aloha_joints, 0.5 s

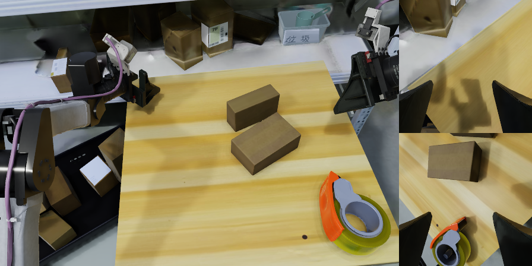R joints -8 130 128 -76 -47 -33, 462 -258 263, 24 71 -66, 58 -65 -49, 87. L joints 0 142 98 25 36 10, 639 218 152, 77 -58 -26, -60 -80 2, 85. Camera -2 -3 794, 59 8 -81, 5 -100 -6
[0.005, 2.476, 1.715, 0.429, 0.628, 0.183, 0.98, -0.135, 2.275, 2.232, -1.322, -0.826, -0.579, 1.00]

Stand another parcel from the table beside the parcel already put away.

[-0.090, 2.347, 1.589, 0.405, 0.708, 0.233, 0.99, -0.135, 2.275, 2.232, -1.322, -0.826, -0.579, 1.00]
